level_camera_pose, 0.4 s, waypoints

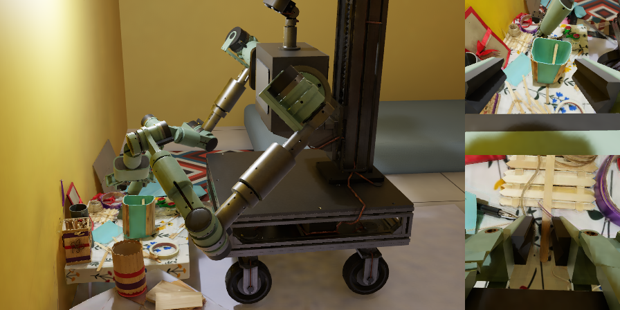R -394 858 1749, -47 88 -1, -1 0 100, 20. L -310 649 1515, -19 65 74, 97 1 25, 68. Base. Head 0 58. Camera 876, 0 34 94, 100 0 0
R401714687453588499499500600020 L423662629481565574597501525068 B500500500 E500500

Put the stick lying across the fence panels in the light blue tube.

R401714687454589499498500600022 L423662629481566573597500524070 B500500498 E500499
